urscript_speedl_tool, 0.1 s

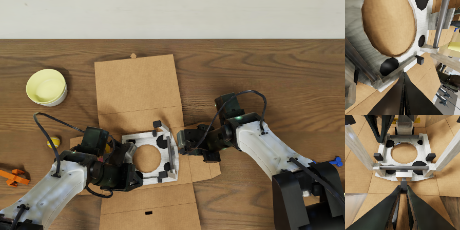R 40 780 196, -71 70 -10, -14 -1 99, 12. L -95 785 105, 64 77 -6, 77 -64 -6, 0. Camera 818, 0 93 37, 100 0 0

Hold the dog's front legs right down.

speedl(in_tool([0.000, 0.000, 0.000, 0.00, 0.00, 0.00]), a=5) # right
rq_move(239) # right
speedl(in_tool([-0.003, -0.005, 0.001, 0.00, 0.00, 0.00]), a=5) # left
rq_move(255) # left
